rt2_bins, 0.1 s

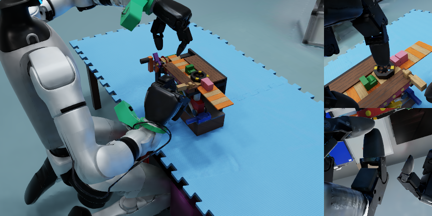R 293 -117 175, 91 35 -23, 13 27 95, 0, tips 9 85 120, 6 93 114, -42 46 51. L 319 -49 256, -12 -9 -99, -36 93 -4, 51, tips -8 -57 130, -9 -116 125, -46 -48 60. Camera -94 -681 655, 41 67 -62, 85 -53 0

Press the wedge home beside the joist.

0 128 128 128 128 128 128 255 128 128 128 128 128 128 128 128 128 128 128 128 128 128 128 103 128 128 128 128 128 128 128 128 128
